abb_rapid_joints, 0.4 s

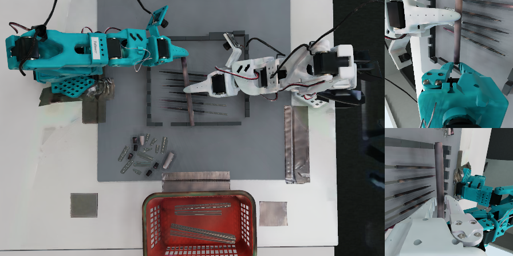R joints -4 -14 79 -41 6, -32 6 61, -12 90 -42, -10 41 91, 9. L joints -2 -44 76 8 2, 36 16 59, 12 -73 -67, -11 66 -74, 7. Camera -117 -19 865, 1 2 -100, 5 -100 -2
T_ROB_R: MoveAbsJ [-4.5,-13.9,79.2,-40.6,5.6], vmax, fine, tool0;
T_ROB_R: g_MoveTo 8.6;
T_ROB_L: MoveAbsJ [-2.4,-43.6,76.0,8.2,2.3], vmax, fine, tool0;
T_ROB_L: g_MoveTo 7.2;

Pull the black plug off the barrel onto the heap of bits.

T_ROB_R: MoveAbsJ [-4.0,-13.8,79.2,-40.9,6.0], vmax, fine, tool0;
T_ROB_R: g_MoveTo 0.0;
T_ROB_L: MoveAbsJ [-7.4,-44.1,76.2,8.3,-1.0], vmax, fine, tool0;
T_ROB_L: g_MoveTo 0.0;
